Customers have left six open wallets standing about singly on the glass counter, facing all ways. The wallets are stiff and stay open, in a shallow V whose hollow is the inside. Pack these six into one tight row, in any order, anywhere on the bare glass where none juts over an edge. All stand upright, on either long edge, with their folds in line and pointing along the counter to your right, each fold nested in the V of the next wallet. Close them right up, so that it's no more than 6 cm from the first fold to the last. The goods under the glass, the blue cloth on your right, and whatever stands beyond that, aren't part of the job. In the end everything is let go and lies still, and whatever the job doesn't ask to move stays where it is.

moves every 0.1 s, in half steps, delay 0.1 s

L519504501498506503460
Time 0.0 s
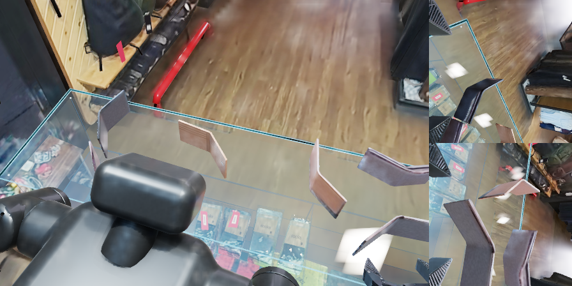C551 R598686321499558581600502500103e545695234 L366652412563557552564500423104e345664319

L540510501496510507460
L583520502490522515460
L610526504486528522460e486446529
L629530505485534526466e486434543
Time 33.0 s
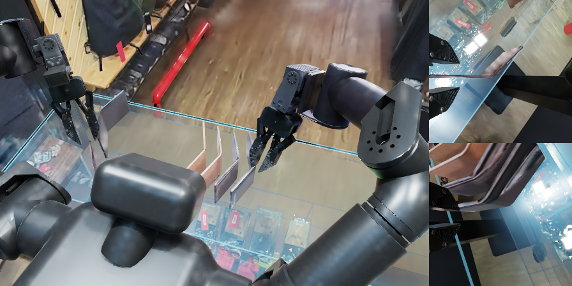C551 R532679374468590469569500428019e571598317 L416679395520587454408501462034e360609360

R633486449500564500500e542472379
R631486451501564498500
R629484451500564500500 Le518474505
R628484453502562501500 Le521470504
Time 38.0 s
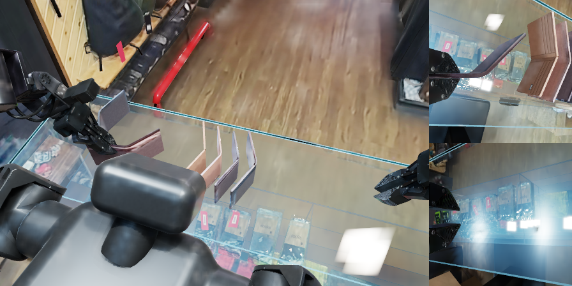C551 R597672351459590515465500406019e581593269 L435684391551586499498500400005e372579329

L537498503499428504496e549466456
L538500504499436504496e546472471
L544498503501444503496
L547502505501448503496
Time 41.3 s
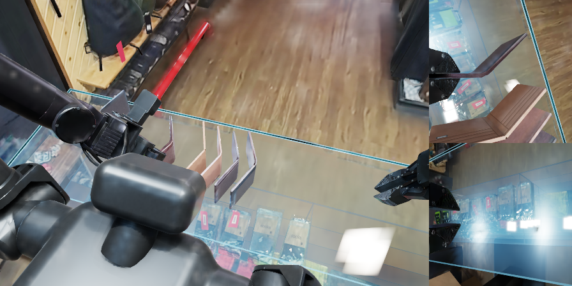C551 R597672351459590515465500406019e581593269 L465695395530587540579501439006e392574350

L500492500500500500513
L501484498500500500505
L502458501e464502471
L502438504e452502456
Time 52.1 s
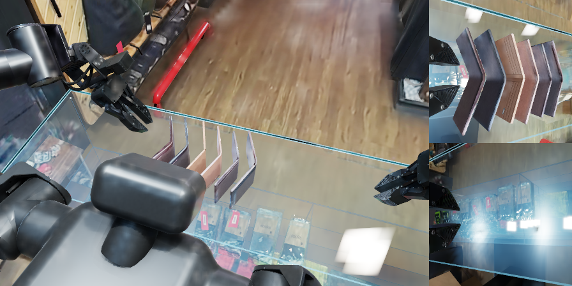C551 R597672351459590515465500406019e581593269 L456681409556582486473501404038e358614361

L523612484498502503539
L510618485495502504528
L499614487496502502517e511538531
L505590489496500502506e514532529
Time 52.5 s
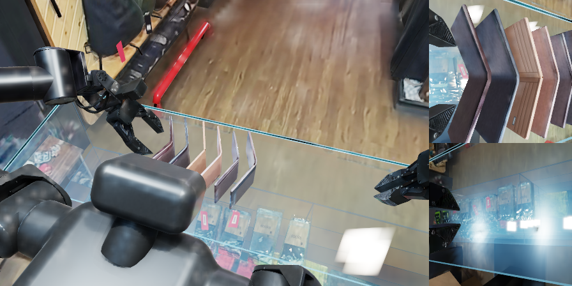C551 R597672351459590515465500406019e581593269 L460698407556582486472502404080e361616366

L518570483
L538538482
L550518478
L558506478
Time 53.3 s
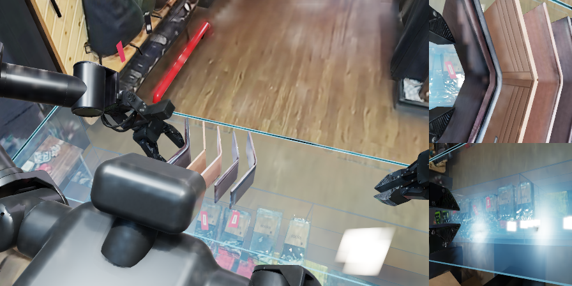C551 R597672351459590515465500406019e581593269 L477712402556582485473501404086e376615378

L559504477e546500528
L558504478e545502526
L560504478
L560504478
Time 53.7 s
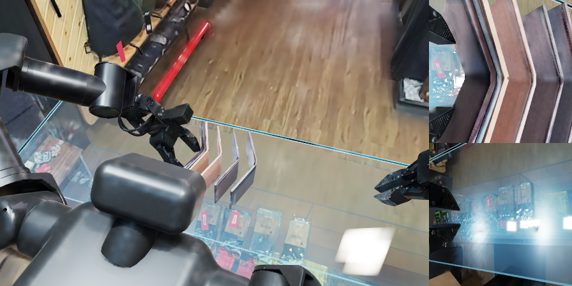C551 R597672351459590515465500406019e581593269 L488712398555582485473501404086e384614383

L559504480
L559504480
L560504478
L559504477
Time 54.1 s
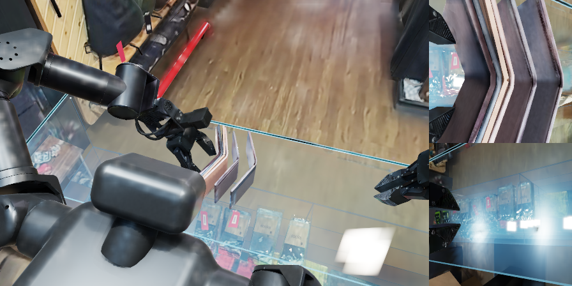C551 R597672351459590515465500406019e581593269 L500712395555582485473500404086e395612387

L558502478
L554502481
L551502481e541512511
L544502484e537514510
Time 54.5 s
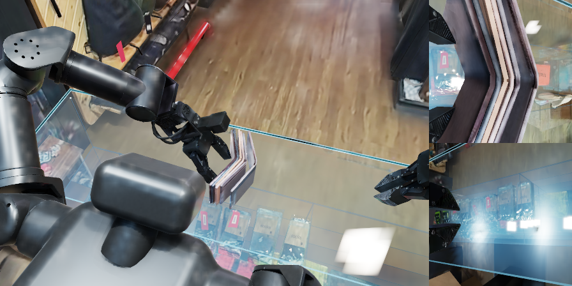C551 R597672351459590515465500406019e581593269 L512712391555582485473500404086e406612390

L543502483
L533502486
L525502488
L513502492
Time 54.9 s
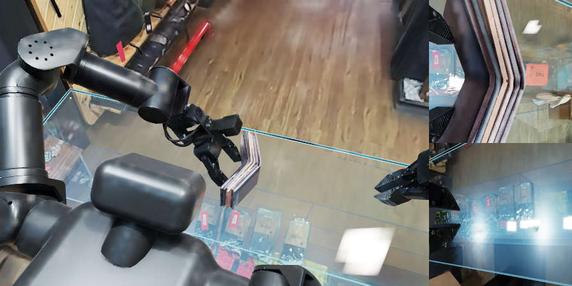C551 R597672351459590515465500406019e581593269 L519712389555582485473500404086e412614391

L506500494
L503500495
L503500495
L504500498
L504500498
L502500497
L502500497
L502500497
L504500498
L504500498
L502500497
L502500497
L497500498
L490498501
L478490504
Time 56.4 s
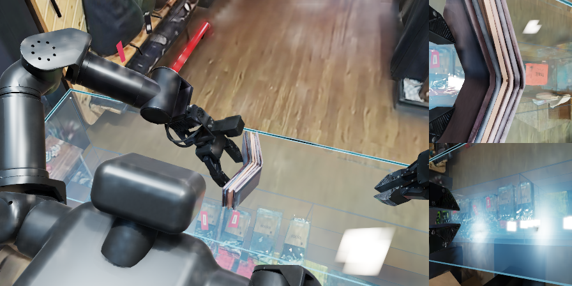C551 R597672351459590515465500406019e581593269 L519712389555582484472500404086e412613391

L468480512
L472448513
L482420509
L489390509
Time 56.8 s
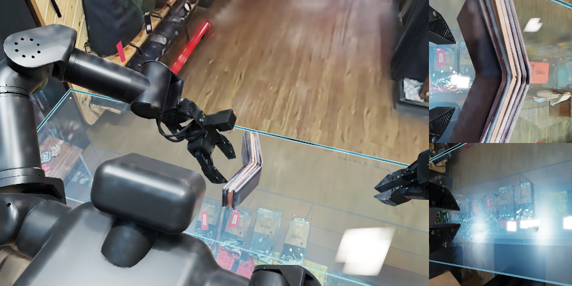C551 R597672351459590515465500406019e581593269 L514706389554582483472499404086e407610389

L488376511
L492386512e466462472
L495404511e472474477
L496436507
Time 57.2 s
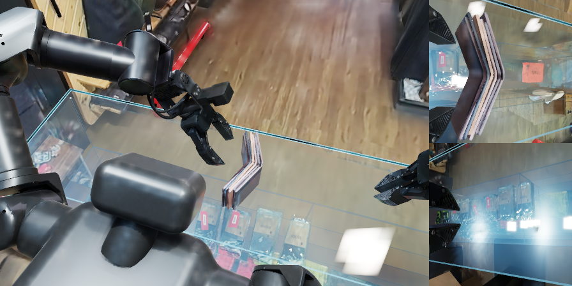C551 R597672351459590515465500406019e581593269 L511685390554582484472499404086e401601383

L498456506
L498480503
L499490504
hold
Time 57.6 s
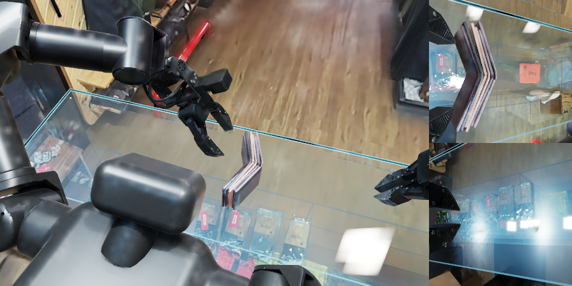C551 R597672351459590515465500406019e581593269 L511678391555582484472500404086e399599381

hold
hold
hold
hold
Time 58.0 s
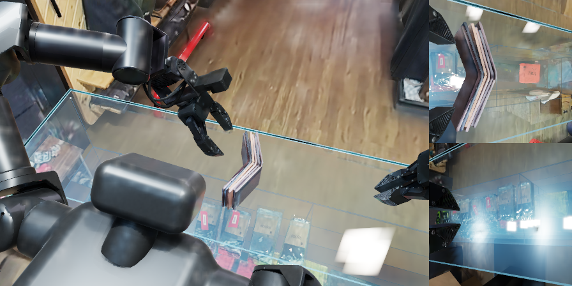C551 R597672351459590515465500406019e581593269 L511678391555582484472500404086e399599381

hold
hold
hold
hold
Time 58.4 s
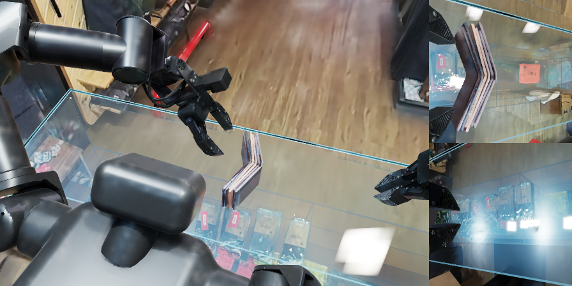C551 R597672351459590515465500406019e581593269 L511677391555582484472500404086e398599381

hold
hold
hold
hold
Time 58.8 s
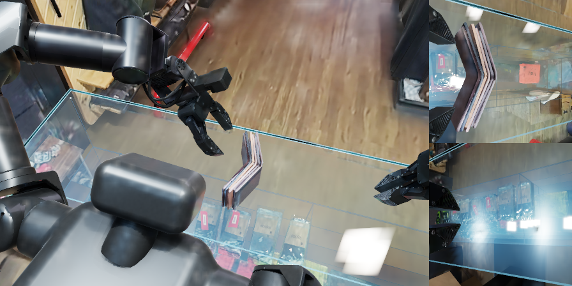C551 R597672351459590515465500406019e581593269 L511677391555582484472500404086e398599381

done
